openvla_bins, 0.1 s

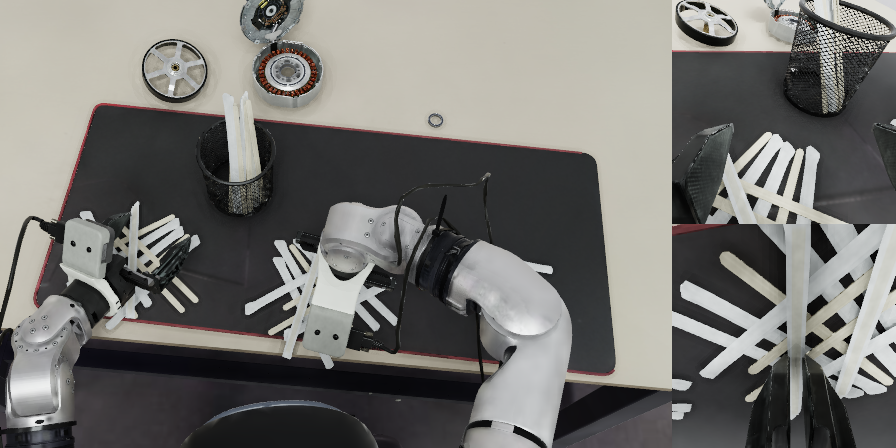R 7 65 899, -6 33 94, -97 -25 3, 7. L -209 9 860, 48 -63 61, 88 34 -34, 82. Camera 861, 6 -42 -91

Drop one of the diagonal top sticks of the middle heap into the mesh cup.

130 123 118 128 129 127 7 128 128 128 128 128 128 255
